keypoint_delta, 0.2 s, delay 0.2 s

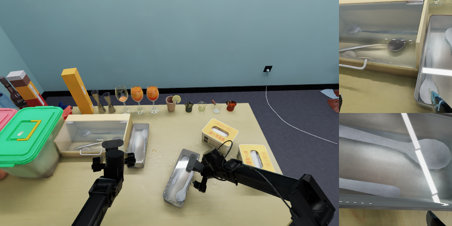R 112 812 388, -47 83 30, 39 -11 91, 86. L -259 675 411, -32 51 80, 95 20 25, 88. Camera 859, -2 71 71, 100 2 0

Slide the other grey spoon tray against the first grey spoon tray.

R447501538502499469472500488 L500500500496500498504501501
